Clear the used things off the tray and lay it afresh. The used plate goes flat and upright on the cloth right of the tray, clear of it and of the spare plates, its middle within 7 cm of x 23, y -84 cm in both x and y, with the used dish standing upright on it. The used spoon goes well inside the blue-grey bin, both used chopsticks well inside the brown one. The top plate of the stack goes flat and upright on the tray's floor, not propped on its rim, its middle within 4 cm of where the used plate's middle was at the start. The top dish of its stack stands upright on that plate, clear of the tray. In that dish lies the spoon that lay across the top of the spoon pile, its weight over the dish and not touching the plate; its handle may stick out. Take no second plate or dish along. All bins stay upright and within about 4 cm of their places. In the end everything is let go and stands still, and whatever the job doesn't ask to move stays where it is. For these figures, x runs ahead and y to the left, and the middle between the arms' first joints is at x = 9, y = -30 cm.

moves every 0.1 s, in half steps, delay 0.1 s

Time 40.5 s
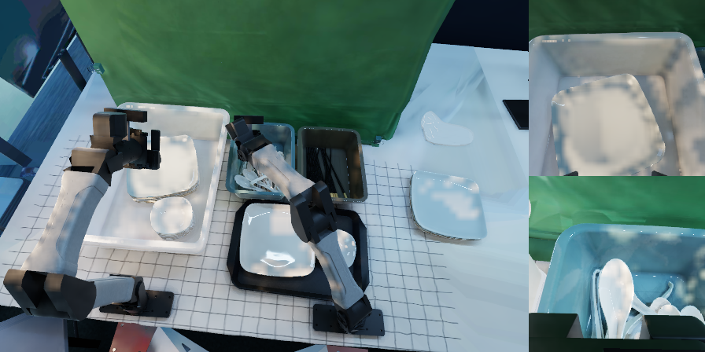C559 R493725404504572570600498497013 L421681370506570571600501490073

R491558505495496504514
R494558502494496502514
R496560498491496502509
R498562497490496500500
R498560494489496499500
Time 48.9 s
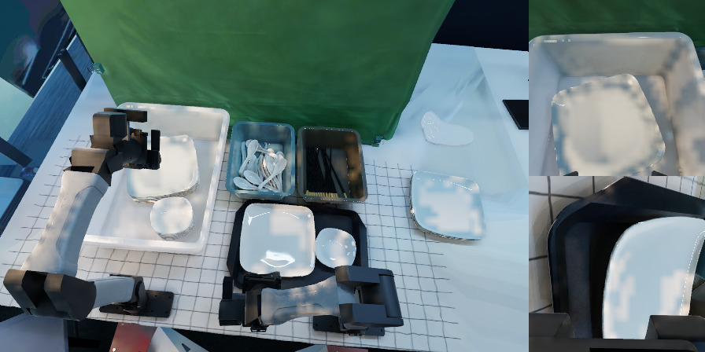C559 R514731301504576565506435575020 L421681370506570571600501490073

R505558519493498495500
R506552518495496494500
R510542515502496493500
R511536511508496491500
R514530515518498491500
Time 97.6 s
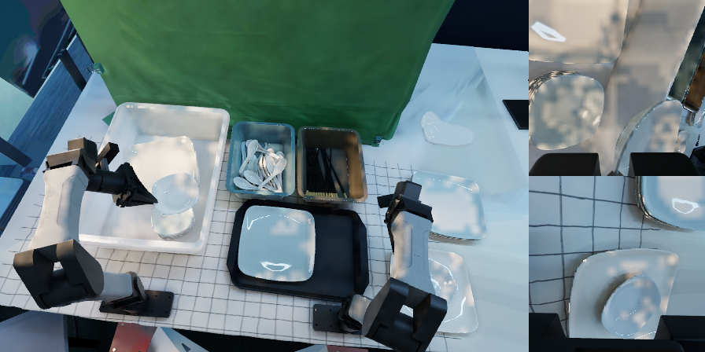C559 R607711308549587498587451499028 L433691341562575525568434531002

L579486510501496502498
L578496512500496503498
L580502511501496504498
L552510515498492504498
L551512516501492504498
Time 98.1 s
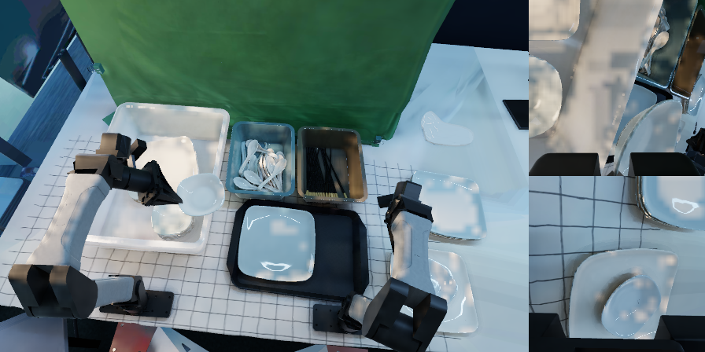C559 R607711308549587498587451499028 L451687339564574521569433526002

L558510516501492504498
L575510512502496506498
L560508512502496503498
L558510516504492505498
L562514520504492505498
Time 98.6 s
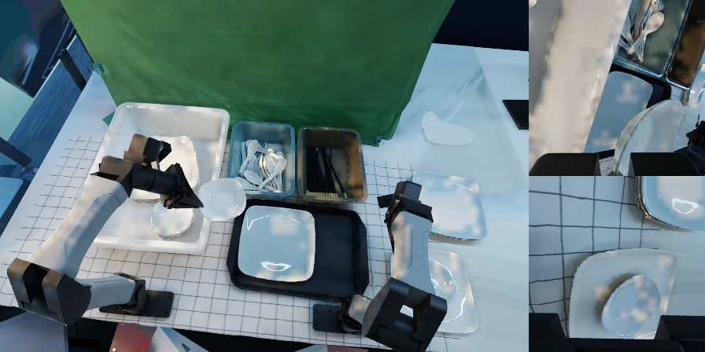C559 R607711308549587498587451499028 L462687336564575518571434525002

L578518518504494505498
L562516517
L561528523502496503498
L568536525502498506498
L565538525504500505498
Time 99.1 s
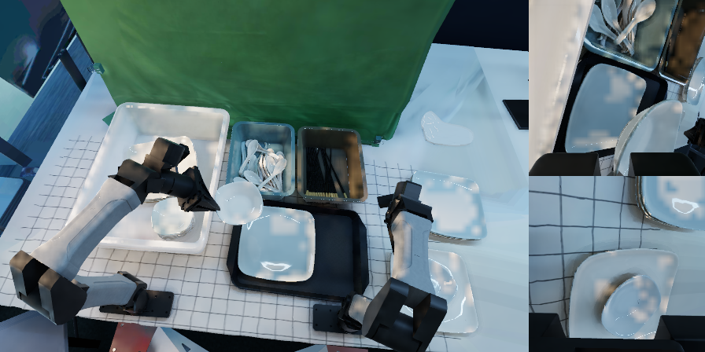C559 R607711308549587498587451499028 L475688334563576517572435523002

L574546516502514506498
L574550516505522506498
L560544522507520505498
L562548517509528505498
L562546515514534502498
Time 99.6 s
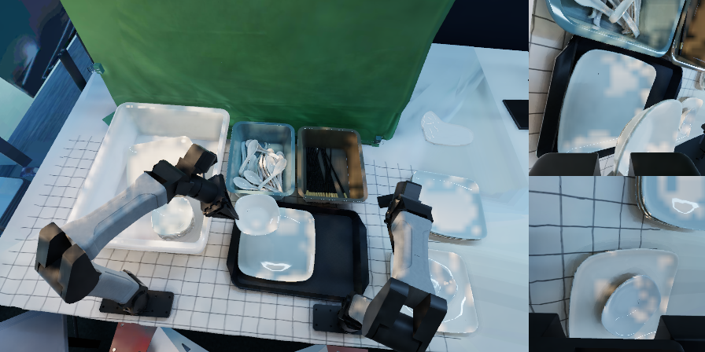C559 R607711308549587498587451499028 L485697331561579505578440518002

L556538517516530500498
L557552508513536500498
L558558506511540501498
L553548509512536499498
L552556508509534498498
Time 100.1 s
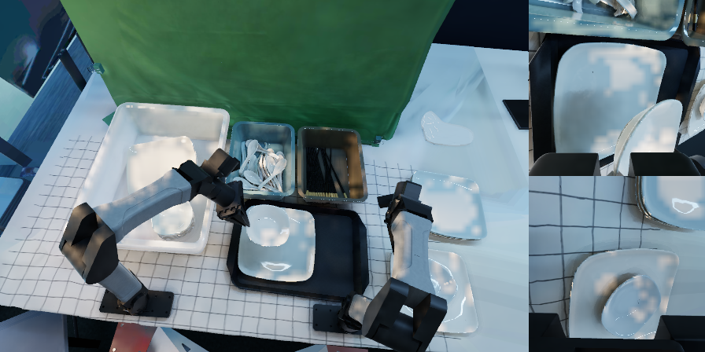C559 R607711308549587498587451499028 L493707330557582495582443501002

L547558504509532498498
L545574508508524501498
L540588509510516503498
L531568511508510501498
L521570514510506503498
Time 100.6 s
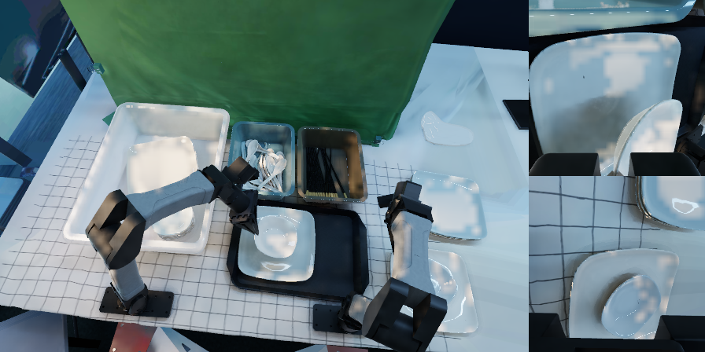C559 R607711308549587498587451499028 L499718328553584487583445489002

L511580514508504507498
L507584512507502509498
L502582509507502512498
L501572507506502511498
L503564510507502509498
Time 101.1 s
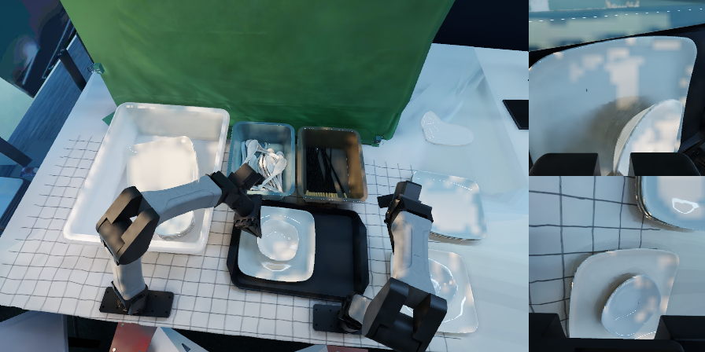C559 R607711308549587498587451499028 L501726329551585488584447487002

L503556510506502508498
L501550507506502508498
L498544504505502506518
L498540504505502506518
L498538504503502508516
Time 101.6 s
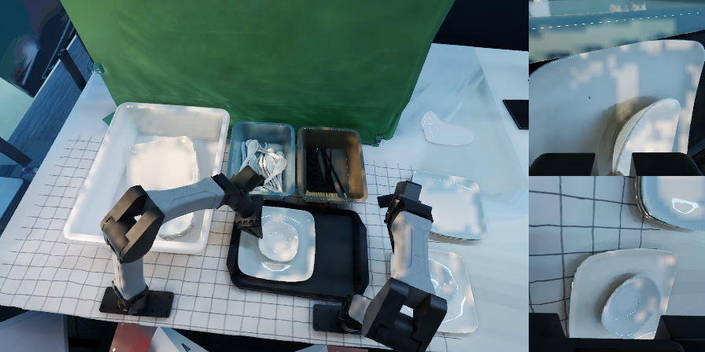C559 R607711308549587498587451499028 L502728329551586489584448486022

L497538502503502508500
L494536502502502506500
L494526502
L497514502
L501504504
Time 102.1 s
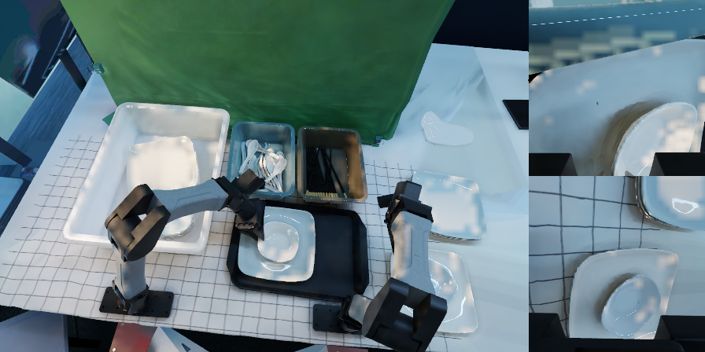C559 R607711308549587498587451499028 L501733329548587489586451484020

hold
hold
L488482501
L480466503
L480442510
L481418512
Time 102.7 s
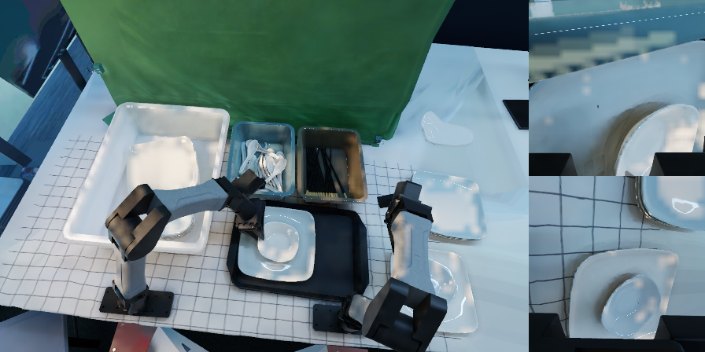C559 R607711308549587498587451499028 L501733330548587490586451483020

L496380534
L511352553
L507366558508502497500
L494406551510506503500
L473462537514512515500
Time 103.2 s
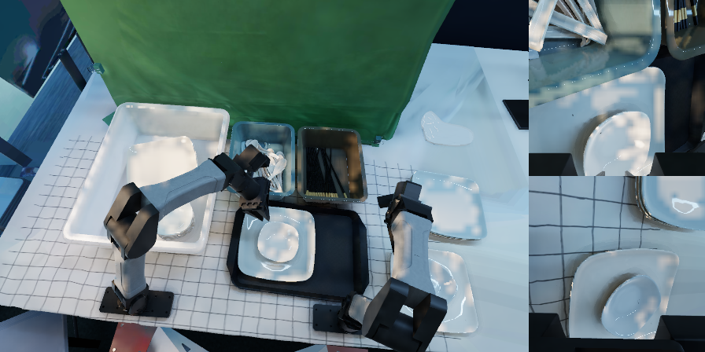C559 R607711308549587498587451499028 L506711341554584497582447477020

L463496534520514522500
L462504545529518523505
L466496560536518517505
L473490572542520515506
L472490578544520514500
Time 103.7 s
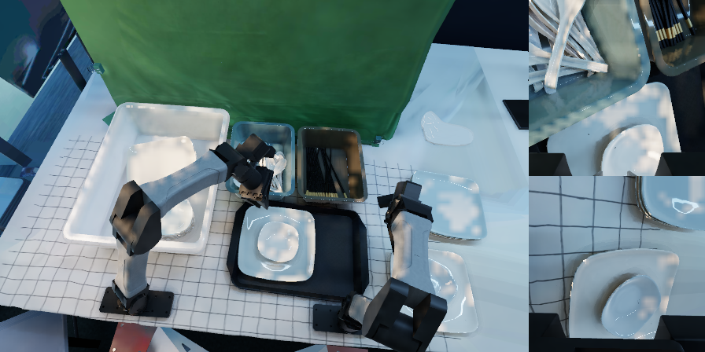C559 R607711308549587498587451499028 L503712349545589507583461459024

L477490587547520511500
L480490592549522507500
L486488595551522506505
L488488591547520504505
L491488576538514503500
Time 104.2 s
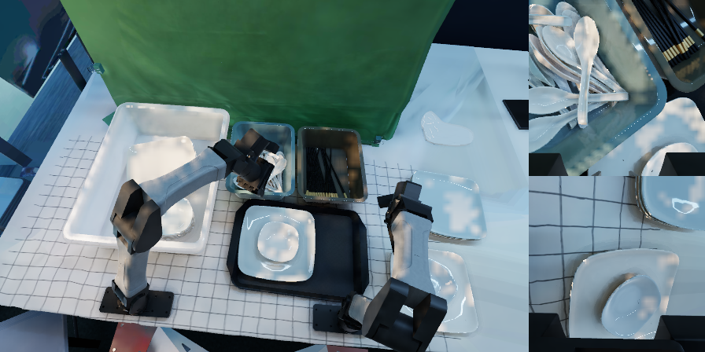C559 R607711308549587498587451499028 L500712362542587524577480439030

L491492566532512502500
L490496556528510503500
L489498547524508504500
L487502538518506504500
L486502534515506503500
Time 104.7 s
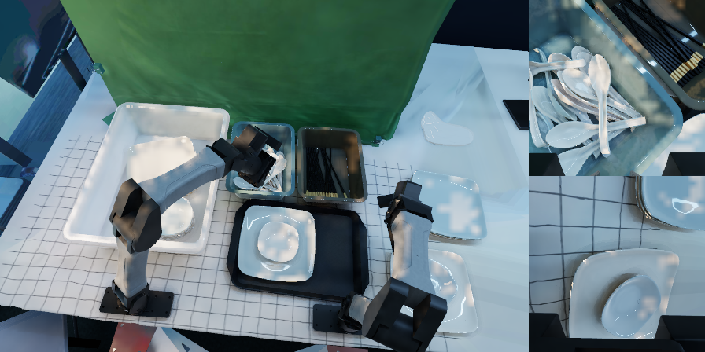C559 R607711308549587498587451499028 L500711370543583536572492431030

L487502525511502501500
L487502525510502503500
L487500525511502501500
L487498528511502501500
L487498523508500501500
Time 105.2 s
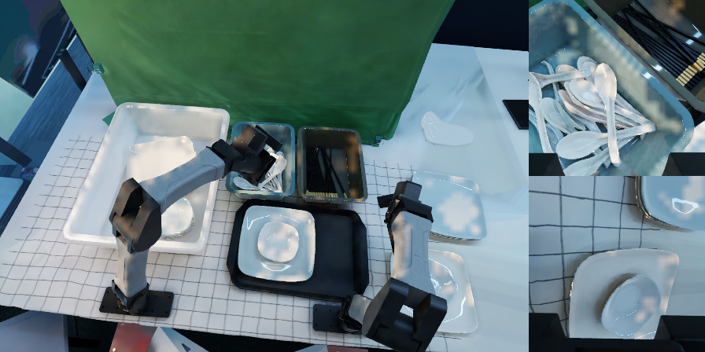C559 R607711308549587498587451499028 L500712373544581539569497428030

L486496518
L489498511
L489498509
L488500507
L488500507
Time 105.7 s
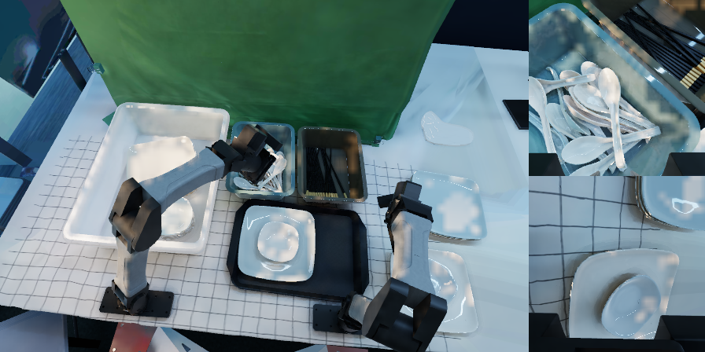C559 R607711308549587498587451499028 L499712375544580541569500427030

L488498507
L492496503
L498496501
L500496497
L500496497
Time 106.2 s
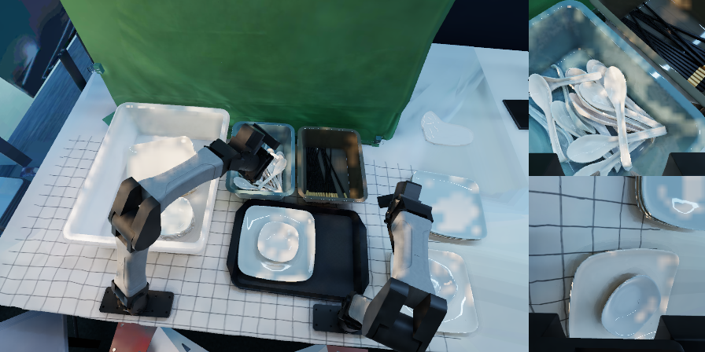C559 R607711308549587498587451499028 L498712376543580542570500428030

L500496497
L502494499
L502492499
L502492499
L502492499
L502492499
L502494499
L513510507498496501500
L525530516497492502500
L539552528494486505500
L548574539491480507500
L542574528491482507500
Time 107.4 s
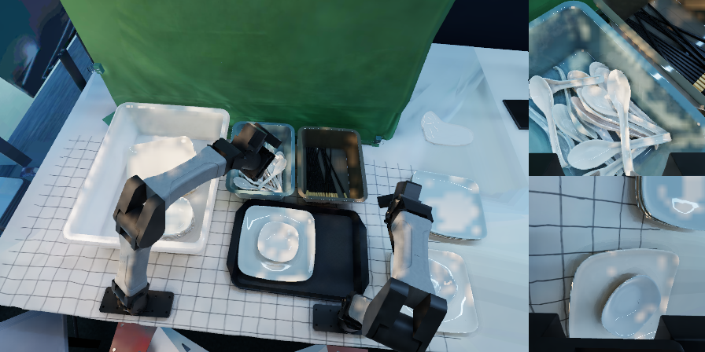C559 R607711308549587498587451499028 L500715379541581543572500431030

L539574518489480509500
L536568517488478507500
L533556520491482505500
L520556510491488505500
L507558499491492507500
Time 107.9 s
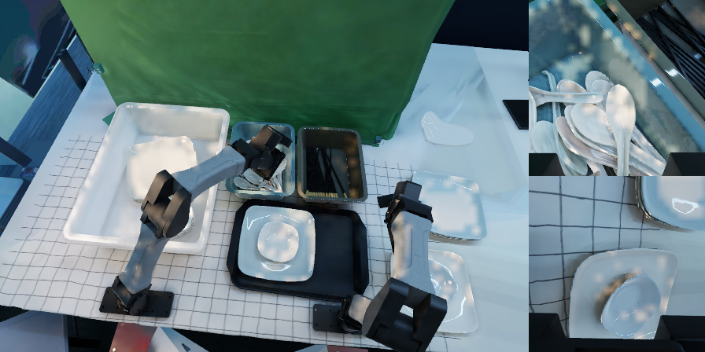C559 R607711308549587498587451499028 L507727385535583544578500438030

L510556500492494506500
L511546501494496505500
L511534501495496504500
L511524501497496502495
L510522500498496501495
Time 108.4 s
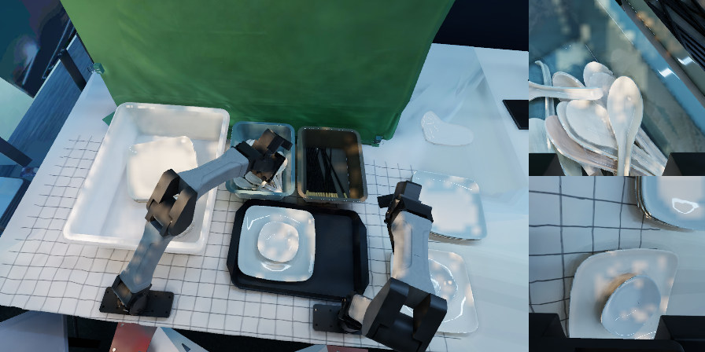C559 R607711308549587498587451499028 L507731385532584543579500439029

L510522500497498500495
L512522499496498501495
L512522499497498500495
L509516498498498501495
L502510496498500501495
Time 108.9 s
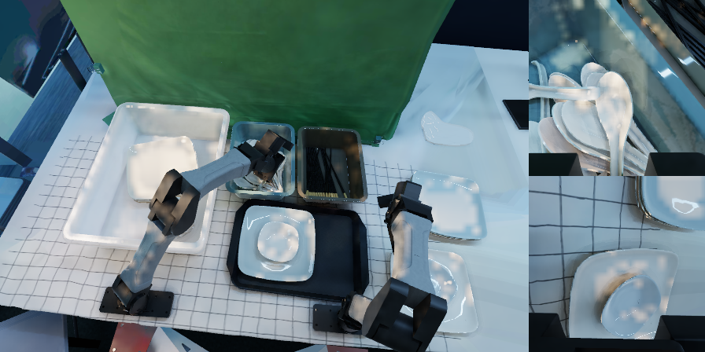C559 R607711308549587498587451499028 L508733386532585543580500440017

L499506498498500501495
L499506498498500501495
L499506498498500501495
L499506498498500501495
L499506498498500501495
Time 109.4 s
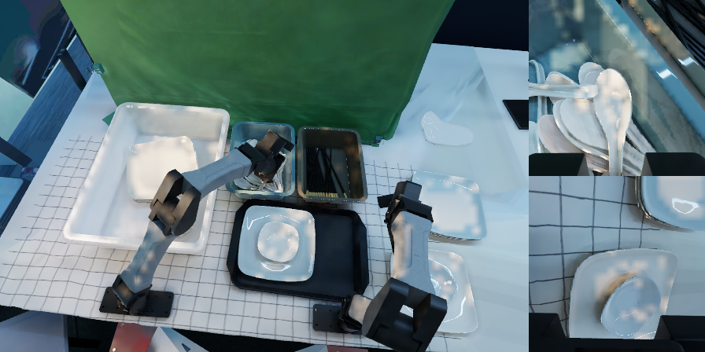C559 R607711308549587498587451499028 L509733386532585543580500440010

L497496500498500501495
L496484498498500501495
L496466498498500501507
L493450495
L492426493
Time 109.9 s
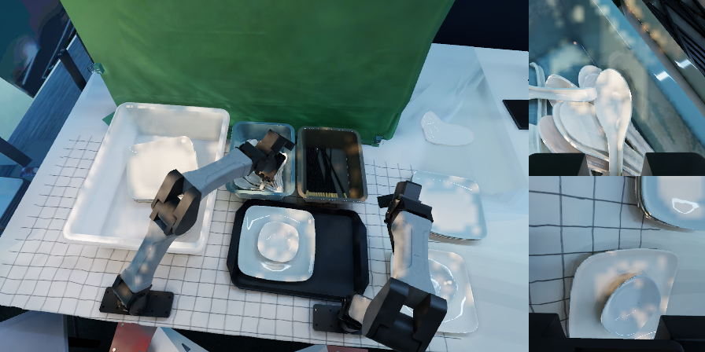C559 R607711308549587498587451499028 L509732386532584543580500440010

L491412492
L486404478503500498500
L480402468508500494500
L473412455511500494500
L474396454517500489500
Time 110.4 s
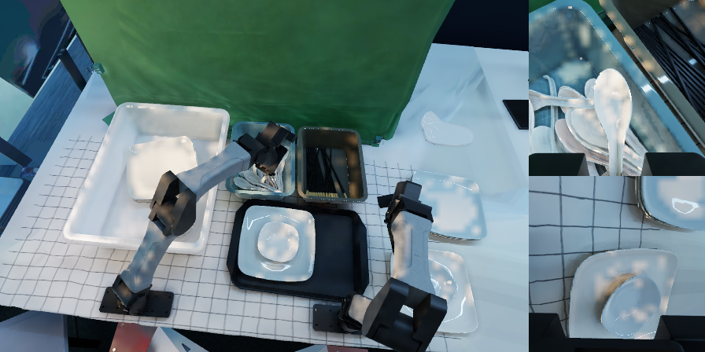C559 R607711308549587498587451499028 L509723385532584543580500440010

L487394474520500484500
L501406494519500482500
L503424508518498484500
L499444506513498490500
L496450501511498491500
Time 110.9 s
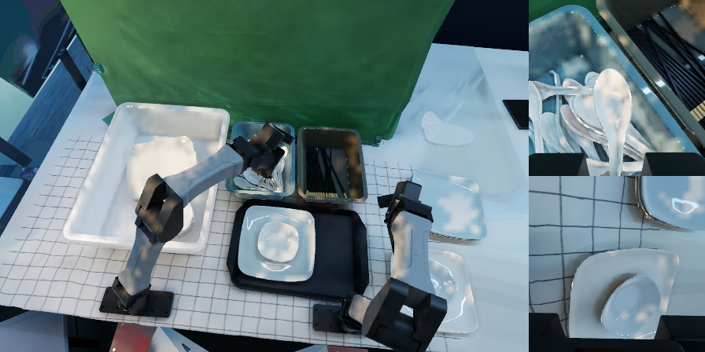C559 R607711308549587498587451499028 L508716381535581546580500439010

L494450502509498493500
L496450501509498493500
L500452503509500493500
L498464501508500494500
L498484501
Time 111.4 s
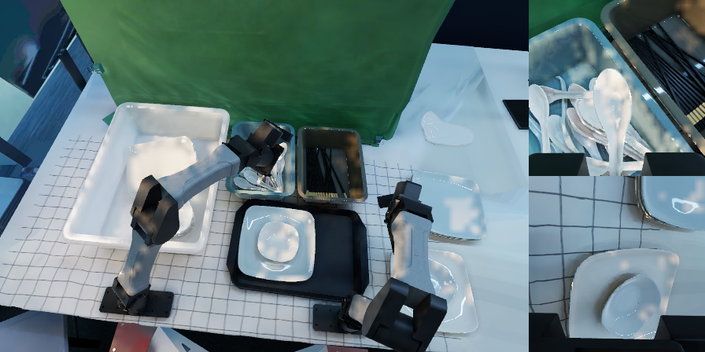C559 R607711308549587498587451499028 L507709381538578550580500440010

L499504498
L499516498
L499518498
L499516498
L499516498
L499516498
L499516498
L499516498
L499514498
L499514498
L500512500
L500512500
L500510500
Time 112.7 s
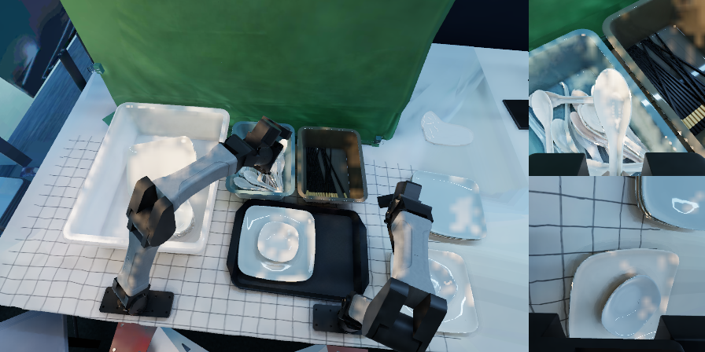C559 R607711308549587498587451499028 L507708381538577551580500440010

L500506500
hold
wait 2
L497496477497504502500
L493496455494510505500
L488496426492516509500
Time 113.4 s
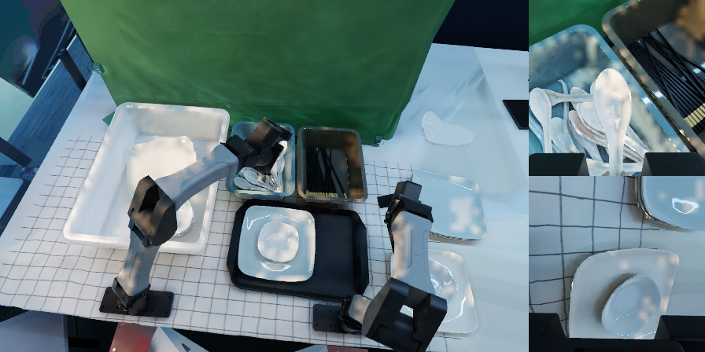C559 R607711308549587498587451499028 L507710381537578550580500440011

L483486404490520510500
L482464392491522507500
L490442422497518500500
L489436425498518497500
L485444420494518499500
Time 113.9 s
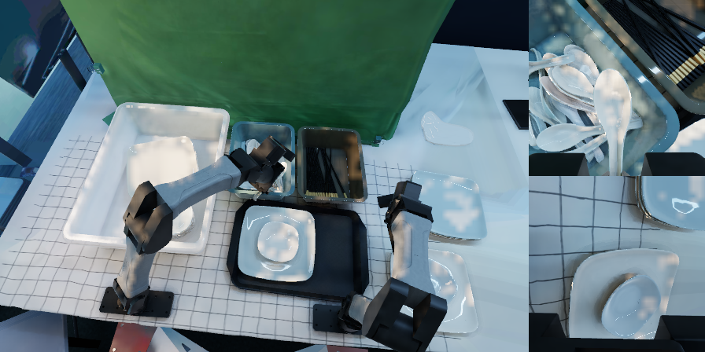C559 R607711308549587498587451499028 L505714366534585541574503432011

L478458400489522506500
L482464412491520505500
L481466408490520503500
L479466405488520504500
L475466397487522505500
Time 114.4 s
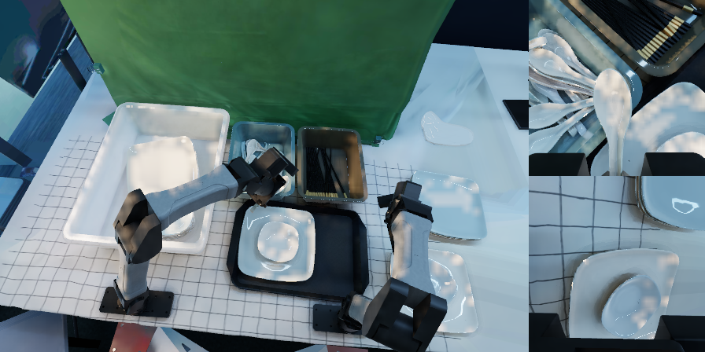C559 R607711308549587498587451499028 L504712352533588534566504425011

L481464414490520503500
L479474412490520503500
L476484412488518504500
L476490407487518505500
L480504406486514508500
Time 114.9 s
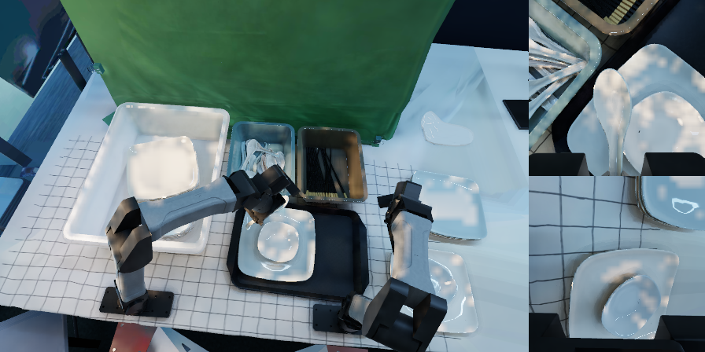C559 R607711308549587498587451499028 L501713338530592525557504418011

L482516412486508508500
L483514430488502504500
L483524437488498504500
L488532443490496503500
L495522455493496501500
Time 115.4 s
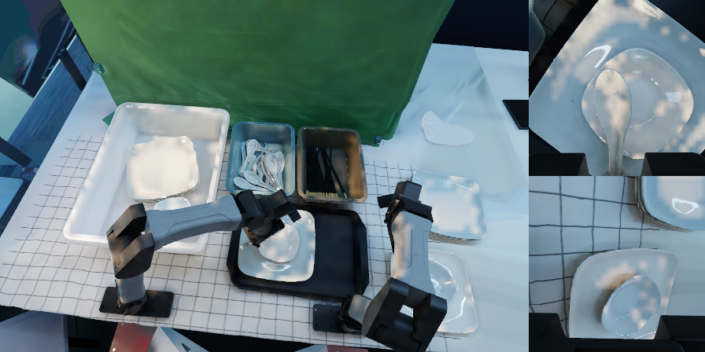C559 R607711308549587498587451499028 L498722324521596516551503414011

L507516469496496495500
L515514483498494491500
L515522490500494490500
L515528493498496491500
L518518496500496490500
